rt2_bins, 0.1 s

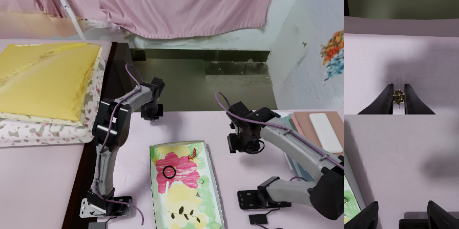R 174 -219 125, -1 0 -100, 0 -100 0, 49. L 394 128 13, 2 0 -100, 0 -100 0, 11. Camera -107 43 912, 50 -1 -86, -4 -100 -2

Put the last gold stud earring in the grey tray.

0 128 128 128 128 128 128 113 116 125 141 129 130 128 237
